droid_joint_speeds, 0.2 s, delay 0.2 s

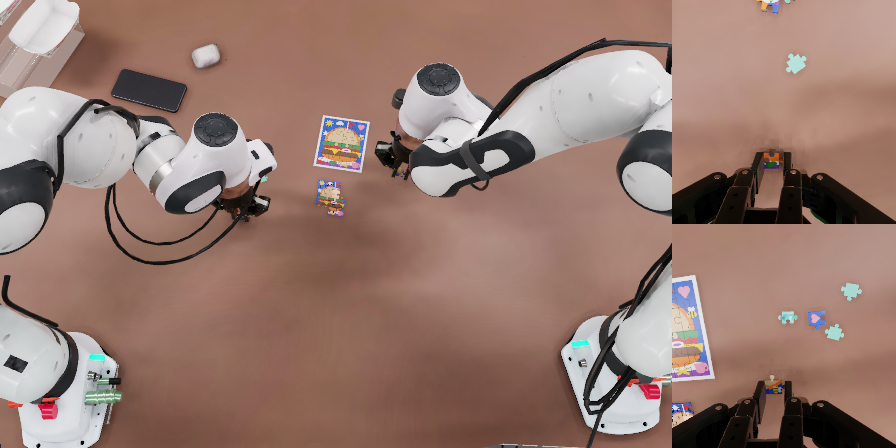R joints 24 21 18 -131 -7 154 63, 385 -141 45, 1 7 -100, -26 -96 -7, 22. L joints -32 16 -15 -144 8 158 -39, 309 199 22, -2 2 -100, -23 -97 -1, 19. Camera -187 17 1302, 34 -1 -94, -3 -100 0

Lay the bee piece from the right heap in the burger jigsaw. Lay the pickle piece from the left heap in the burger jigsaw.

[-0.06, 0.16, 0.20, 0.22, -0.18, -0.18, -0.83, 0.74, 0.09, 0.00, -0.08, 0.00, 0.07, 0.01, -0.04, 0.78]
